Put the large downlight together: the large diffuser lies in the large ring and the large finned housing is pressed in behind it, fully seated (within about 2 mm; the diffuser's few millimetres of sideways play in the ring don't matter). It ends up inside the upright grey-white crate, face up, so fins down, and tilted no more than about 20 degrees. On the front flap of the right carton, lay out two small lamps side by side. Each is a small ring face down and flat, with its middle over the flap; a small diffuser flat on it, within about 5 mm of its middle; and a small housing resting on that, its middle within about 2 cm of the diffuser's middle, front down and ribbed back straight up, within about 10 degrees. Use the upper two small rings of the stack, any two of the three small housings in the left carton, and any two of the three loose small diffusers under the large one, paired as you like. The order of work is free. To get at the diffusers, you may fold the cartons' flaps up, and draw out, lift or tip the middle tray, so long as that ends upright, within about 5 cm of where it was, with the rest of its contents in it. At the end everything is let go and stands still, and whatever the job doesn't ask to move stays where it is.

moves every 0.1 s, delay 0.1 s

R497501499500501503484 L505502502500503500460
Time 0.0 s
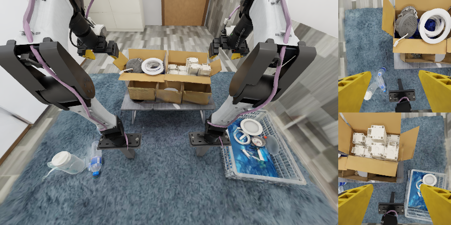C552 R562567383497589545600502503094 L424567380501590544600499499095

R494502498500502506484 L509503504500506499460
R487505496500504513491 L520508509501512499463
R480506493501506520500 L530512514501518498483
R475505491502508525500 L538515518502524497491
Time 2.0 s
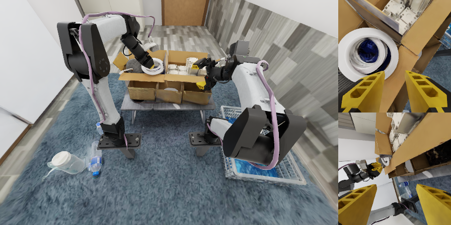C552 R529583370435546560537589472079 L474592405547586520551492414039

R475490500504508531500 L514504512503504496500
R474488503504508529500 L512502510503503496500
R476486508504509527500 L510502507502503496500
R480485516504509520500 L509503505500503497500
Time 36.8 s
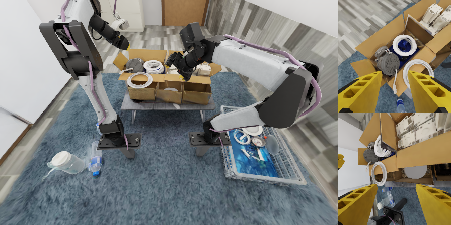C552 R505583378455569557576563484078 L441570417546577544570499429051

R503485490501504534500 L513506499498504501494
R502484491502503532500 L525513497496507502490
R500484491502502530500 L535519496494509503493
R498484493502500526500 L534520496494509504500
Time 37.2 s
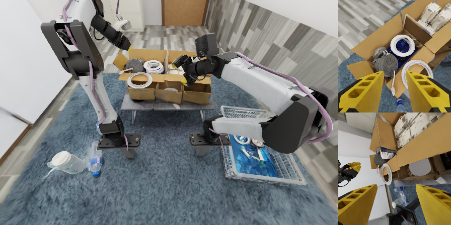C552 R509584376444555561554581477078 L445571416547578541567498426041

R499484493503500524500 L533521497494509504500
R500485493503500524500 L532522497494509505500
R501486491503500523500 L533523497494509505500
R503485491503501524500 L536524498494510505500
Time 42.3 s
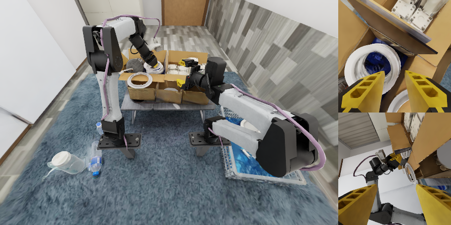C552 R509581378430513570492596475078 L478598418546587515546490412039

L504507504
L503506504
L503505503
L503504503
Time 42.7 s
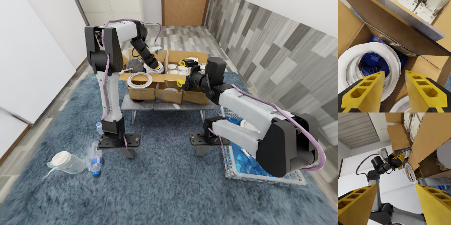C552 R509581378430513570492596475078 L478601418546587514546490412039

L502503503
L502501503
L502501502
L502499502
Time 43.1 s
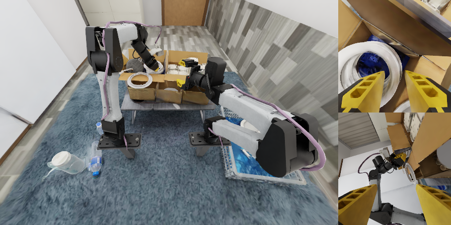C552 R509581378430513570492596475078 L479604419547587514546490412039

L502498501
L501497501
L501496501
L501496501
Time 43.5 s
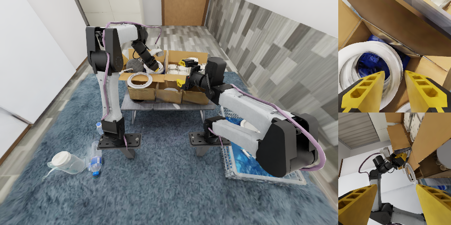C552 R509581378430513570492596475078 L479604419547587515546490412039

L501496501
L501496501
L501496501
L501496500
L501496500
L501495500
L501494500
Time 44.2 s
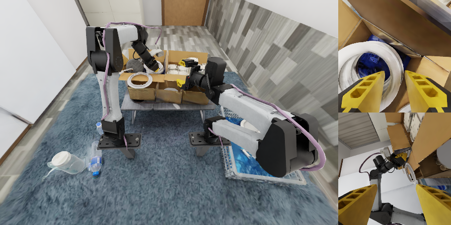C552 R509581378430513570492596475078 L479605419547587515546490412039

L501494500
L501494499
L501494499
L501495500
L501495500
L501494499
L501495499
L501495499
L501495499
L501494499
L501494499
L501494499
L501494499
L501493499
L501492499
L501491499
L501490499
L501490499
L501490499
L501490499501500499494
L501490500502500499494
L501490500502500499488
L501490501502500499488
L502490501502500499488
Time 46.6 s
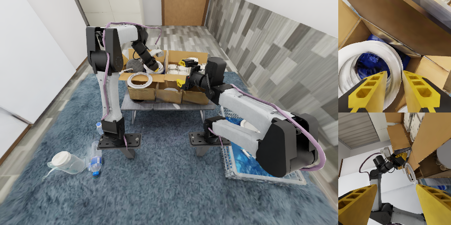C552 R509581378430513570492596475078 L479605419547587514546490412027

L501490501502500499488
L501490501502500499489
L500491501502500499490
L500491501502500499491
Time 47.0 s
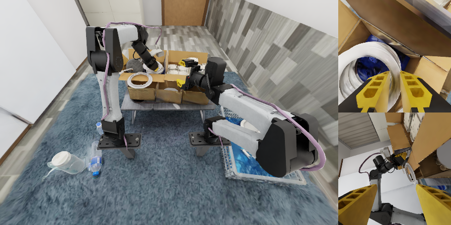C552 R509581378430513570492596475078 L479605419547587514546490412017

L500491501502500499494
L500491501502500499504
L500491501
L500491501
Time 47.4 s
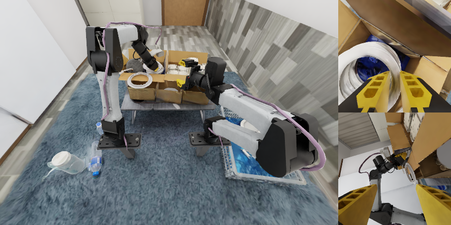C552 R509581378430513570492596475078 L479605419547587514546490412017

L501492501
L501494502
L501496502
L501497502
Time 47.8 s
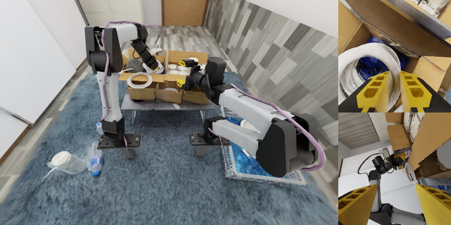C552 R509581378430513570492596475078 L479603419547587515546491412017

L500498501
L500498501
hold
hold
L501498501
L501498501
L501498501
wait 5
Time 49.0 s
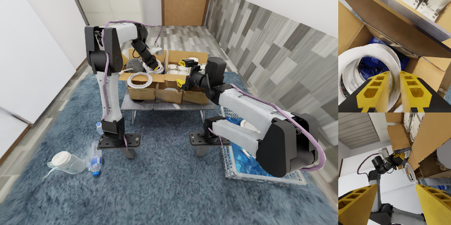C552 R509581378430513570492596475078 L479602419547587516546491412017

hold
L500495500
L500490499
L500479498
L500471495
L502468491495498497500
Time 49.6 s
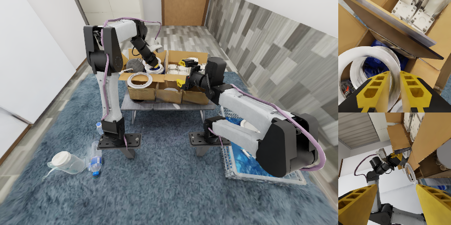C552 R509581378430513570492596475078 L479597419548586518546493411017

L502471486490496495500
L504479480484492491500
L507486476478490488500
L508491475475488485500
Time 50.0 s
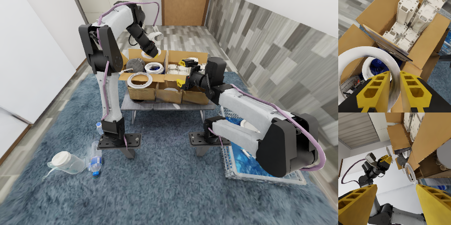C552 R509581378430513570492596475078 L481582417553583518548488413017

L508488477476487482500
L508486478477486481500
L509480478478486480500
L509475476478486480500
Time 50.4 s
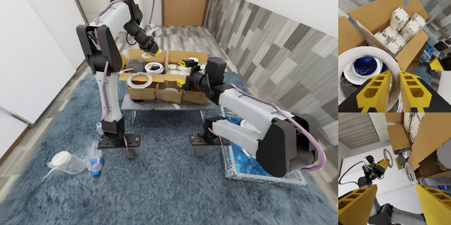C552 R509581378430513570492596475078 L483577411564576510555464425017

L510472476479487480500
L509474477477487481500
L509477479476487482500
L509480481474487483500
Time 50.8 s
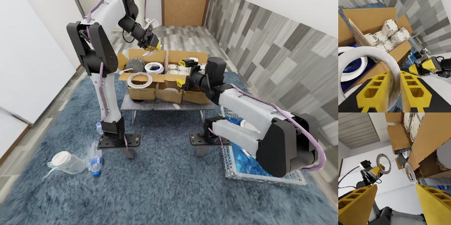C552 R509581378430513570492596475078 L486566404576564507555442440017

L509482482473487484500
L511487486474487483500
L512491490475487483500
L515497495477486482500
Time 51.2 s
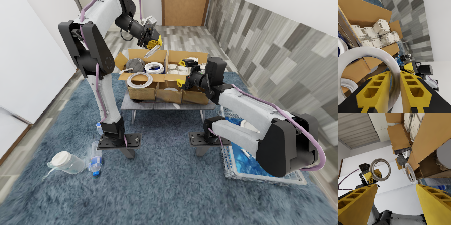C552 R509581378430513570492596475078 L489560398585553504551422463017

L517499500480486482500
L518500503481486481500
L520497505483487481500
L521496507484487480500
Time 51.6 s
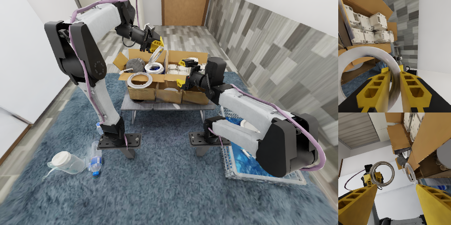C552 R509581378430513570492596475078 L492561394591541507541409490017

L520495508485487481500
L515494509490490486500
L513492510492491487500
L511493510493491488500
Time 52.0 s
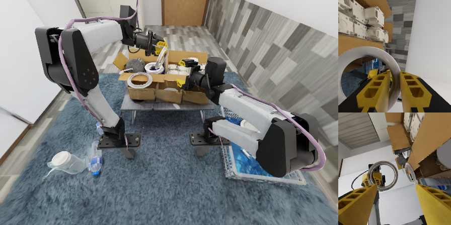C552 R509581378430513570492596475078 L498560393595528513527404510017

L511499507491491489500
L511499507491491490500
L510499508493490490500
L507500509494490492500
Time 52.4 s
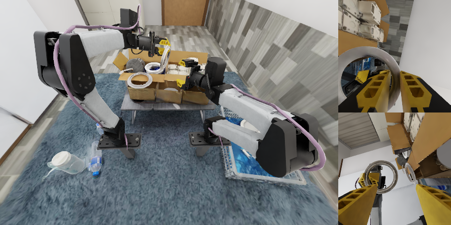C552 R509581378430513570492596475078 L501560392597520516516404521017

L505500509496491493500
L503499510499493495500
L501501509500494497500
L500503508501495499500
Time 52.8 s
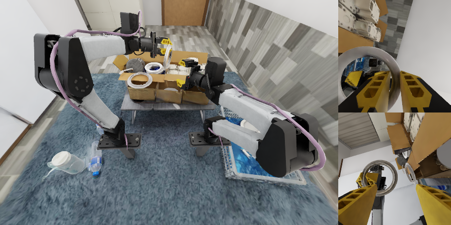C552 R509581378430513570492596475078 L503559393597515520509404528017

L500505507501496500500
L500506507502496500500
L500507507502496500500
L500507507502496500500
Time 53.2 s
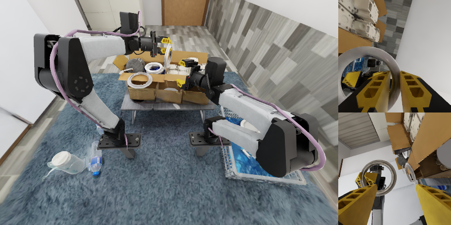C552 R509581378430513570492596475078 L503558393597514521508404528017

L500507506501497501500
L500507506501497501500
L500507506501497501500
L500507506501497501500
L500507506501497501500
L500507506501497501500
L501507505501497501500
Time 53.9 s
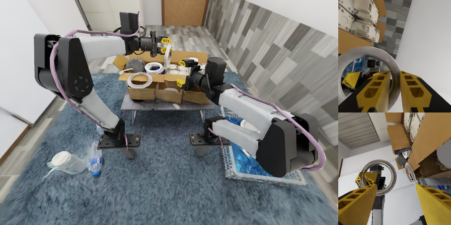C552 R509581378430513570492596475078 L503558393597514521507404528017

L501506504
L501505503
L500503503
L500503502
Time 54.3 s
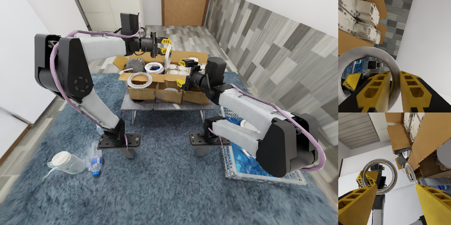C552 R509581378430513570492596475078 L503559394596514523507404528017

L500503502
L500503502
L500503502
L500503502
L500503502
L500503502
L500503501
L500502501
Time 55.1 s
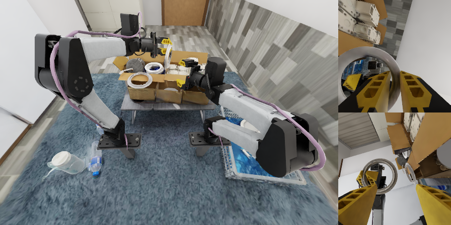C552 R509581378430513570492596475078 L503559394596514524507404528017

L500502501
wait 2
R493500503500499502500
R486500506500499504500
R476499511501499508500
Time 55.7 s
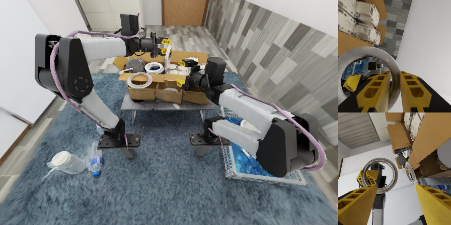C552 R508580377429512569492597475078 L503559394596514524507404527017

R474500516501500510500
R480497516502502510500
R485489516504504509500
R489484514506504509500
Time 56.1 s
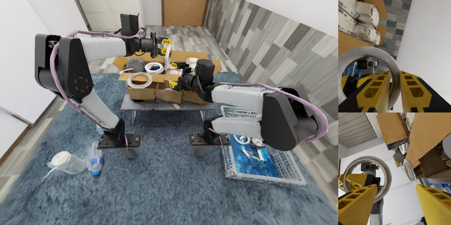C552 R499585380426512566489595470078 L503559394596514524507404527017

R490484513506503508500
R492487514504503506500
R494487512504503504500
R494486511504503504500
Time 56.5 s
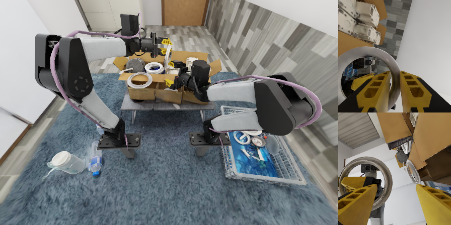C552 R496585383426508567485595472078 L503559394596514524507404527017

R496485510504502504500
R496486510504502503500
R495487510503502503500
R495487510503502503500
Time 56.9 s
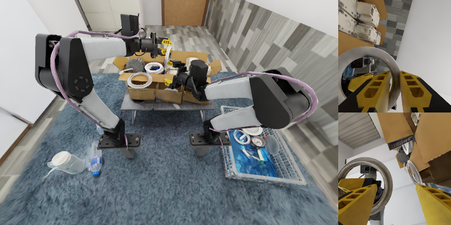C552 R494585385426507567484595473078 L503560394596514524507404527017

R495488510503502503500
R497488508503502503494
R499488507503502502494
R499488506503502502488
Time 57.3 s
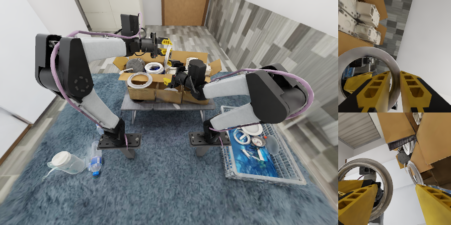C552 R493585386426506567483595473074 L503560394596514524507404527017

R500488505502502502488
R500489505502501502488
R500489505502501502488
R500489505502501502488
